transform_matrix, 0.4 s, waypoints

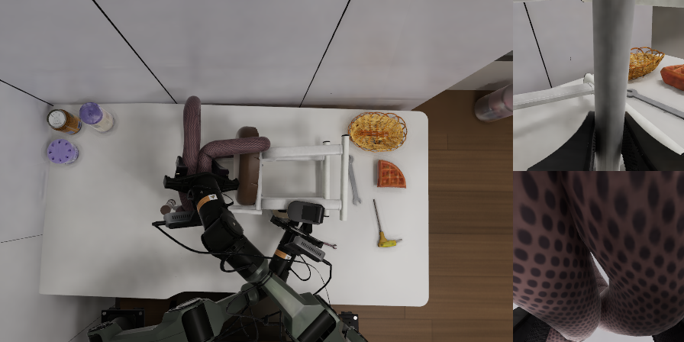R 452 70 311, 66 35 -66, -1 89 46, 69. L 347 -215 103, 89 -45 -11, -46 -88 -14, 17. Camera 370 -73 1171, 8 0 -100, 2 -100 0
right matrix: -0.747 -0.014 0.664 0.452 0.297 0.887 0.354 0.070 -0.594 0.462 -0.659 0.311; gripper: 0.069
left matrix: 0.032 -0.460 0.887 0.347 -0.173 -0.877 -0.449 -0.215 0.984 -0.140 -0.108 0.103; gripper: 0.017

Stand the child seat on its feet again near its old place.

right matrix: -0.744 0.050 0.666 0.447 0.386 0.846 0.367 0.049 -0.546 0.530 -0.649 0.351; gripper: 0.029
left matrix: -0.013 -0.491 0.871 0.326 -0.287 -0.832 -0.474 -0.208 0.958 -0.256 -0.131 0.140; gripper: 0.000
